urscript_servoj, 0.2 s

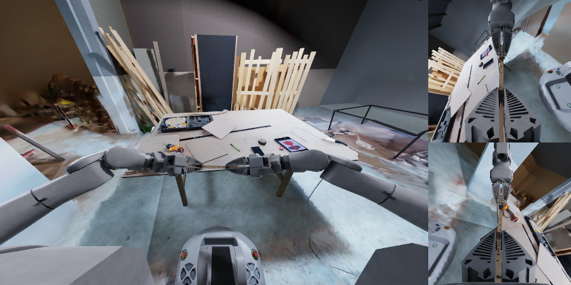R joints -78 -66 -9 -127 8 2 38, 320 -42 180, 40 79 -47, 77 0 64, 13. L joints 89 66 -6 -131 -4 6 -44, 328 102 179, 47 -67 -57, -77 2 -64, 12. Base. Camera -114 28 612, 84 0 -55, 0 -100 -1
servoj([-1.3667, -1.1553, -0.1585, -2.2087, 0.1341, 0.0344, 0.6705]) # right
rq_move(227) # right
servoj([1.5496, 1.1509, -0.1131, -2.2888, -0.0718, 0.0989, -0.7698]) # left
rq_move(229) # left
set_base([0.000, 0.000, 0.0000])

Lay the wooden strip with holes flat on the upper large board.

rq_move(170) # right
servoj([1.5496, 1.1508, -0.1115, -2.2884, -0.0706, 0.0989, -0.7708]) # left
rq_move(248) # left
set_base([0.000, 0.000, -0.0004])
